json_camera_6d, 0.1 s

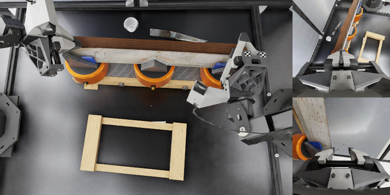R 215 -122 609, 6 -91 41, 1 -41 -91, 55. L -169 -130 638, 64 -6 77, 29 94 -17, 0. Camera 805, -1 -26 -97
{"right": {"position": [0.215, -0.122, 0.609], "rotation": [-0.998, -0.059, 0.016, 0.009, -0.412, -0.911], "gripper": 0.055}, "left": {"position": [-0.169, -0.130, 0.638], "rotation": [0.714, -0.334, -0.615, 0.293, 0.941, -0.172], "gripper": 0.000}}

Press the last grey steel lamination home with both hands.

{"right": {"position": [0.213, -0.115, 0.623], "rotation": [-0.998, -0.041, 0.039, -0.019, -0.402, -0.915], "gripper": 0.055}, "left": {"position": [-0.170, -0.122, 0.655], "rotation": [0.730, -0.329, -0.599, 0.280, 0.944, -0.176], "gripper": 0.000}}
